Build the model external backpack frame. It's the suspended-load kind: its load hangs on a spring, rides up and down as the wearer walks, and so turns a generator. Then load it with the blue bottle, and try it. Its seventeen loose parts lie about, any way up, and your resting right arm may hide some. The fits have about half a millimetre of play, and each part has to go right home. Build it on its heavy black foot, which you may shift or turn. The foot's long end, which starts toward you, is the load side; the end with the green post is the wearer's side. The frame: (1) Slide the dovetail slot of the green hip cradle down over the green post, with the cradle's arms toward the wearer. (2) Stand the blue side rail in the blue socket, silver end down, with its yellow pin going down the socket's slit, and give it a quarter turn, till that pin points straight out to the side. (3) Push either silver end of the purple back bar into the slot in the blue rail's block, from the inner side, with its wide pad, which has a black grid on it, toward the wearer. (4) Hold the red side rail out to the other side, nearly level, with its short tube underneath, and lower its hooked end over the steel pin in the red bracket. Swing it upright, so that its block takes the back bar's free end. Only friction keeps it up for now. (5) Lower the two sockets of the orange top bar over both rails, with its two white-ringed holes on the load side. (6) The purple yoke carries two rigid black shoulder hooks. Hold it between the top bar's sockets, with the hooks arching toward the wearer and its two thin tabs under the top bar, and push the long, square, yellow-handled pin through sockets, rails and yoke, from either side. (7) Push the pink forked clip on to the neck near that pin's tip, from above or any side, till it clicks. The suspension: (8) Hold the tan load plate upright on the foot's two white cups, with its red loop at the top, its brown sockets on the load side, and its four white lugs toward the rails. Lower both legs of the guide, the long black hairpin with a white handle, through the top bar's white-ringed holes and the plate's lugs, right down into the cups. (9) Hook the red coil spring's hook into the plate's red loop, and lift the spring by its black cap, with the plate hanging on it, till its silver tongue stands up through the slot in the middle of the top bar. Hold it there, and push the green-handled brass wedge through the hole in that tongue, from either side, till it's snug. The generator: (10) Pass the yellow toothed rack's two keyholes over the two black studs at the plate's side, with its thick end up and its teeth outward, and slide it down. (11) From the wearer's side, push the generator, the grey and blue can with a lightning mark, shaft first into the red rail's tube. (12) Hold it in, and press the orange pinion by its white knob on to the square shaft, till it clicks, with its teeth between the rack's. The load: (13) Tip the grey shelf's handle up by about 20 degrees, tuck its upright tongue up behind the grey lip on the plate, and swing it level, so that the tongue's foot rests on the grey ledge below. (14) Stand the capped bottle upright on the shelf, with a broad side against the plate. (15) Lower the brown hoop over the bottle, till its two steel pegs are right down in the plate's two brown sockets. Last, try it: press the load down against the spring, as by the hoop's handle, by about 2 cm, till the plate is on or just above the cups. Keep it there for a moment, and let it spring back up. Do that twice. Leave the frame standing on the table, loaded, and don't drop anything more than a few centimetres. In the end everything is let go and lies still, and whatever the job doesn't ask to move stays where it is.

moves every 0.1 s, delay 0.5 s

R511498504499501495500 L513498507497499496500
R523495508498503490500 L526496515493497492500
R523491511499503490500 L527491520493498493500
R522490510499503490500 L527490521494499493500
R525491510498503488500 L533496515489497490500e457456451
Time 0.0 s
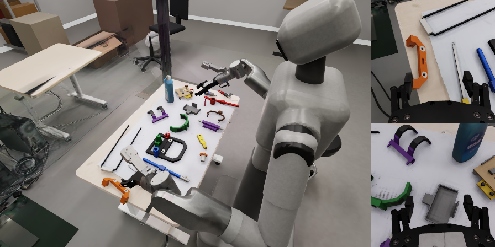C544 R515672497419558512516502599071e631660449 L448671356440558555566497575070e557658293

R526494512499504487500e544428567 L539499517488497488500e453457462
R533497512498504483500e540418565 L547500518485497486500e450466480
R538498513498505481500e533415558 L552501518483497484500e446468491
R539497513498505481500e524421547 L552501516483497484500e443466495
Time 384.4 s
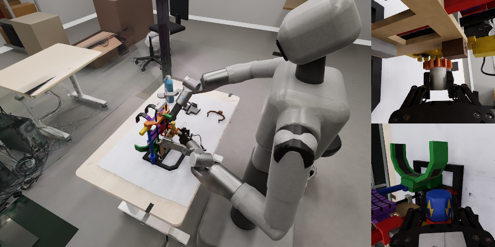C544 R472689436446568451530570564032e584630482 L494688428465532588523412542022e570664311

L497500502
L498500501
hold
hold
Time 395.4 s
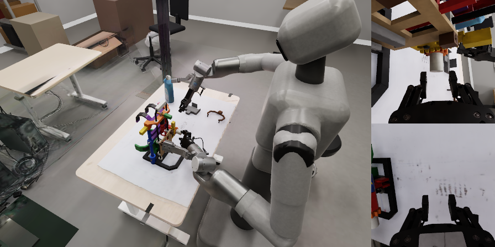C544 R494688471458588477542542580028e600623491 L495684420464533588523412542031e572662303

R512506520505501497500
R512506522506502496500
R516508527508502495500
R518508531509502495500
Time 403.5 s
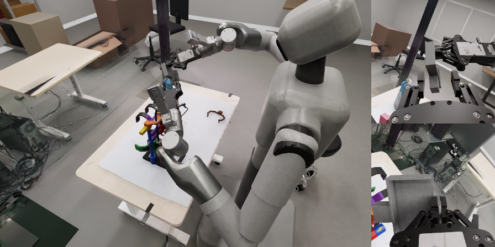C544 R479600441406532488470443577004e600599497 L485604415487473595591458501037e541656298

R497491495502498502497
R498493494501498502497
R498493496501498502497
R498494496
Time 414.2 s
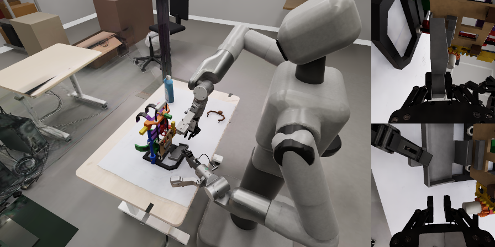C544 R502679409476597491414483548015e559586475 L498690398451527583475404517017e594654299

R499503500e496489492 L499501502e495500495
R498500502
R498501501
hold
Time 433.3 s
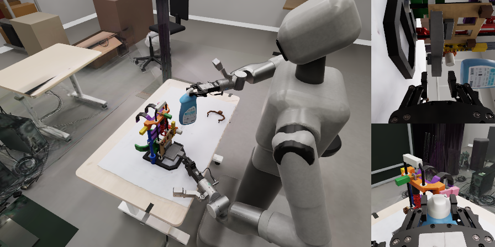C544 R503633435408498460460498592031e636619490 L499697393446500584502400501028e588655295

R491505475499488501490
R489510470500484501490
R490506480500489501490e476520490
R488507485500490500490e475517490
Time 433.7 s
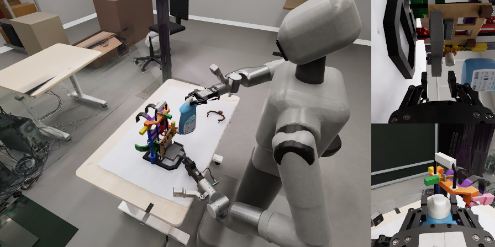C544 R502635421418498443443498582031e630627488 L499697393446500584502400501028e588655295

R487509485500488501490
R485509486500489501490
R491504493500494501490
R492504497500495500490
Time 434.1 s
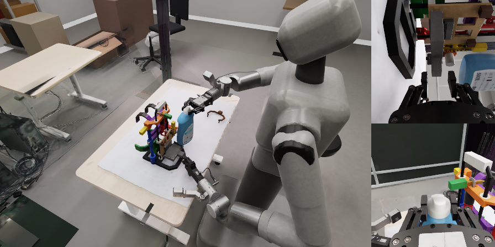C544 R500639410431497428428498569031e620636485 L499697393446500584502400501028e588655295

R492507497500494500490
R490506497499495500490
R492505497500496501490
R494504497500496501490
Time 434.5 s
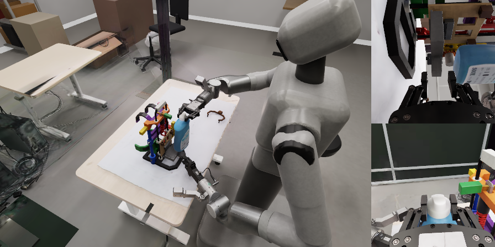C544 R496643404443497418418498558031e610641481 L499697393446500584502400501028e588655295

R494503497500496500490
R494503498500497500490
R494503498500497501490
R496503498
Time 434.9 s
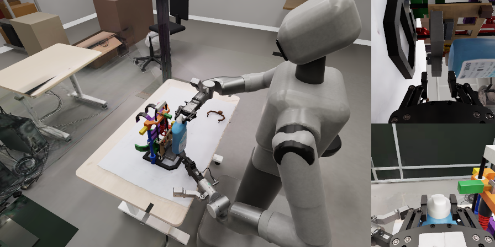C544 R493645403449497414414498551031e604642480 L499697393446500584502400501028e588655295

R497501498
hold
hold
hold
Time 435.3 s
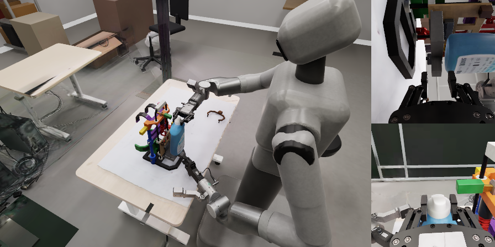C544 R491647403453497412412498547031e599643478 L499697393446500584502400501028e588655295

hold
hold
hold
hold
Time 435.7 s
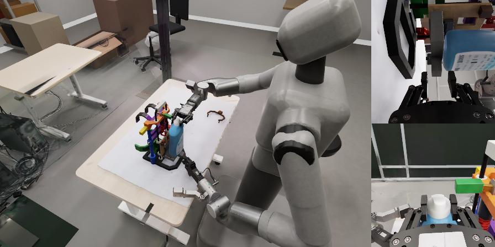C544 R490648402454497411411497546031e598643477 L499697393446500584502400501028e588655295

R498500502
R496500504
R495500505
R494499505
R494499505
R494498505
R496498504
R498498502
hold
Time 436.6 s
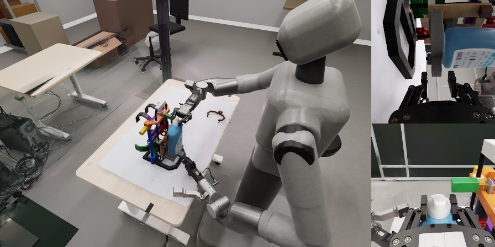C544 R489648403455497411411497545031e596643477 L499697393446500584502400501028e588655295

hold
hold
R499502500500499500490
R499505500
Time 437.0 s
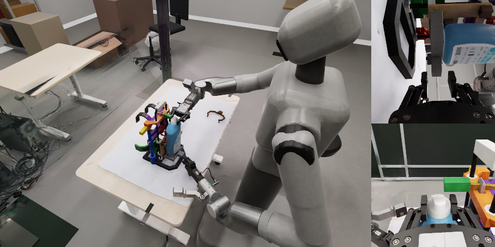C544 R487648405455497411411497545031e595643477 L499697393446500584502400501028e588655295

R499507499
R499508499
R500509499501500499490
R500509499
R500506499
R499506499
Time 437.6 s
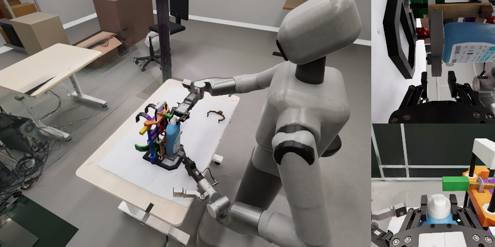C544 R486648405455497411411497545031e594643477 L499697393446500584502400501028e588655295

R499507499
R500506499
R501504499
R501503499
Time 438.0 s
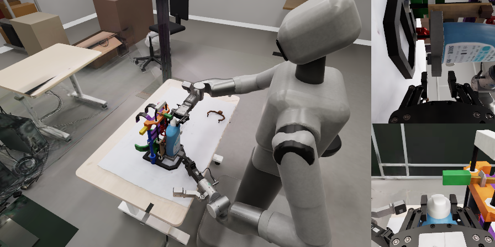C544 R486651405455498411411497545031e594643476 L499697393446500584502400501028e588655295

R501503499
hold
hold
hold
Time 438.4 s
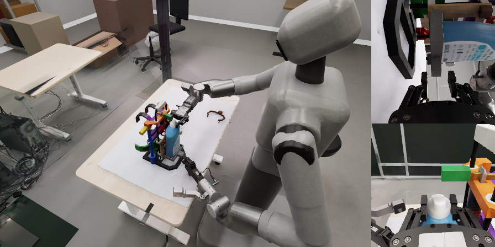C544 R486652404455498411411497545031e593644475 L499697393446500584502400501028e588655295

hold
hold
hold
hold
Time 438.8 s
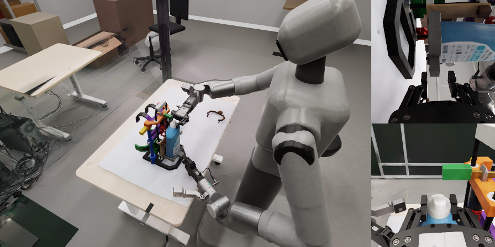C544 R486653404455498411411497545031e593644475 L499697393446500584502400501028e588655295

hold
hold
hold
hold
R500500500500499499515
R500500500500499499515
R499499500500500500513
R500498500
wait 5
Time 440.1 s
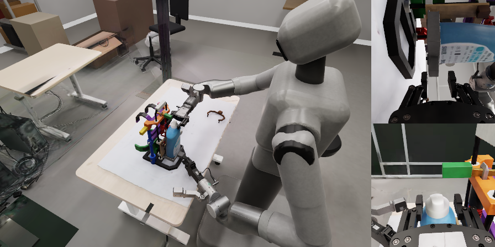C544 R486654404456499410410498544044e593644475 L499697393446500584502400501028e588655295

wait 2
R506500514
R513501527
R517501534504502506500
R519500532507502510500
R512500518505501506500
R510501513506501508500
R513500513509501513500
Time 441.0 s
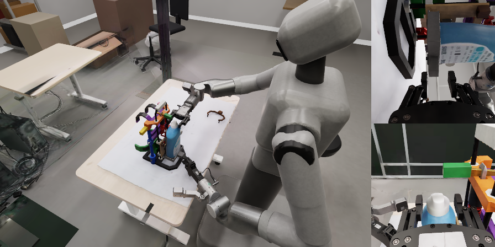C544 R488653407456498410410498544045e595643477 L499697393446500584502400501028e588655295

R515502518511501514500
R515502516512500514500
R515503515512499514500e514497503
R516503515512499514500e514498502
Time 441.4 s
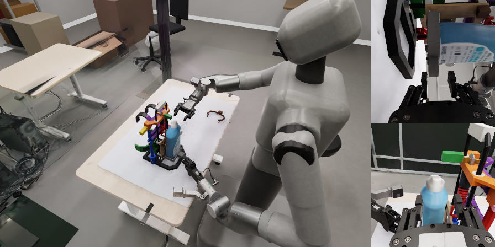C544 R493653418454500411412485545045e602640481 L499697393446500584502400501028e588655295

R516504516512499513500
R516505517513499513500
R517506517513498513500
R518507517513498512500
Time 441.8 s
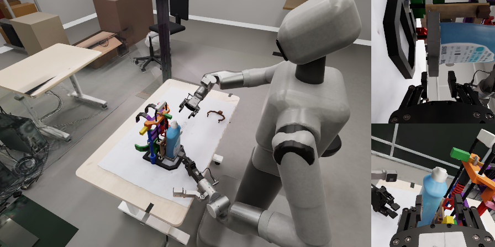C544 R499653424453504412418460541045e608638484 L499697393446500584502400501028e588655295

R518507518513499512500
R518507518514498512500
R519509519514498511500
R519508519514498511500
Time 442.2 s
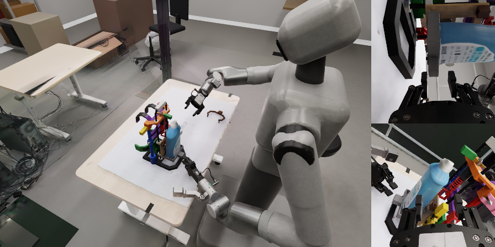C544 R506655430454511412428437530045e614636485 L499697393446500584502400501028e588655295

R520509519514498511500
R519509519514498511500e519501495
R519510520514497510500e518503494
R519509520514497511500
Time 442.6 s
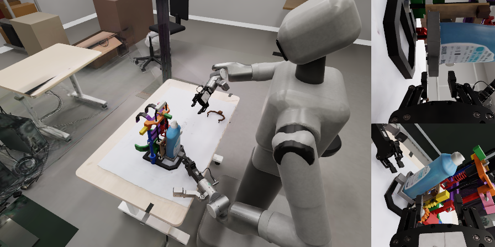C544 R513658438454520414441421514045e621632487 L499697393446500584502400501028e588655295

R519510520515497510500
R518510520514497510500
R520511521515496509500
R522513521516495509500e515475506
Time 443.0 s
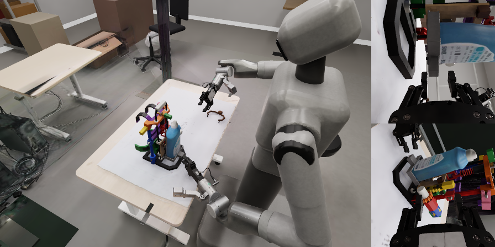C544 R521662446453530417455411493045e628630487 L499697393446500584502400501028e588655295

R520513521515495508500
R518512521515495508500
R517511521515495508500
R517511520515494508500e509465508
